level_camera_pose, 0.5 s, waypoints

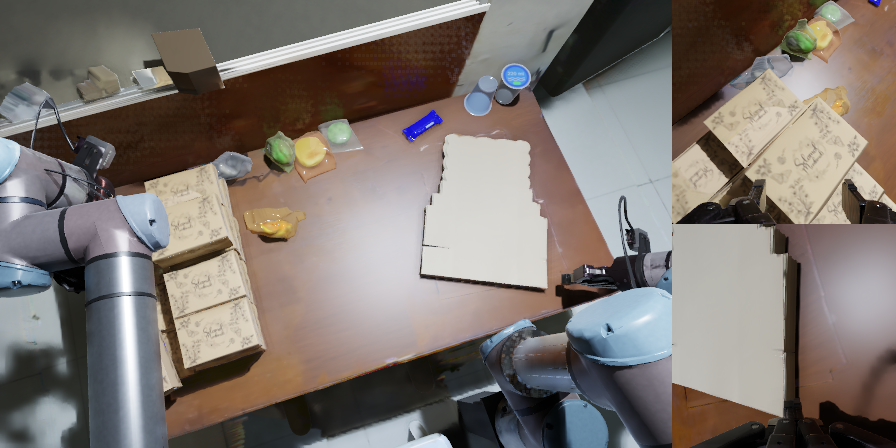R 518 1090 208, -57 82 7, 81 58 -10, 0. L -347 837 277, 26 96 10, 87 -18 -46, 64. Camera 1146, 0 95 30, 100 0 0
R630772302443582507581558490000 L413709319526596510587482454064

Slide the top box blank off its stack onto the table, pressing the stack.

R629772302443582507581558490000 L456729345527596506591477465064
